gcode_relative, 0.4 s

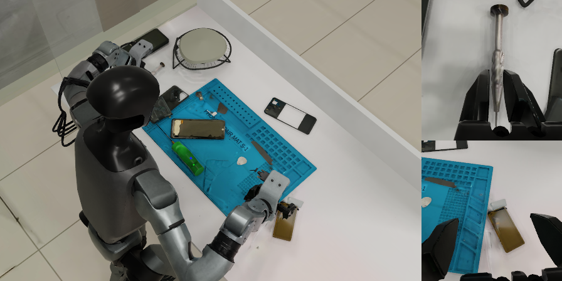R 270 -256 145, 73 19 -66, 24 -97 0, 79. L 285 360 17, 52 -3 -86, 21 -96 16, 14. Camera -201 -585 1284, 33 42 -85, 79 -62 0

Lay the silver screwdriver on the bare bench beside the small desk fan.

T1 G91 G1 X0.0 Y0.0 Z0.0 A0.0 B0.0 C0.0 S79.7
T2 G91 G1 X0.0 Y0.0 Z0.0 A0.0 B-0.2 C0.0 S52.9
